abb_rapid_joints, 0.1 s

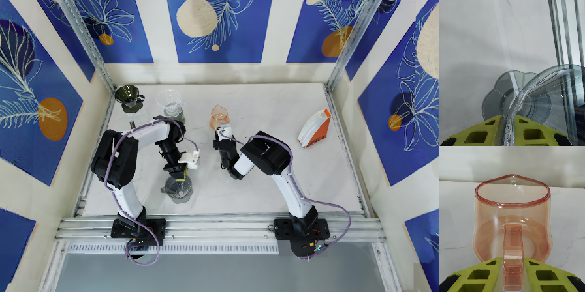R joints 46 131 53 68 37 6, 427 -9 53, 98 15 -15, 15 -99 1, 13. L joints -23 102 65 -73 27 78, 183 145 71, -45 -29 -84, -89 16 42, 7. Camera -207 -15 950, 52 2 -85, 0 -100 -2
T_ROB_R: MoveAbsJ [46.3,131.3,52.9,67.9,37.0,5.9], vmax, fine, tool0;
T_ROB_R: g_MoveTo 13.3;
T_ROB_L: MoveAbsJ [-23.0,101.7,65.2,-72.9,26.8,78.2], vmax, fine, tool0;
T_ROB_L: g_MoveTo 6.8;

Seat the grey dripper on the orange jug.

T_ROB_R: g_MoveTo 0.0;
T_ROB_L: MoveAbsJ [-23.0,101.7,65.7,-74.1,26.6,78.2], vmax, fine, tool0;
T_ROB_L: g_MoveTo 0.0;
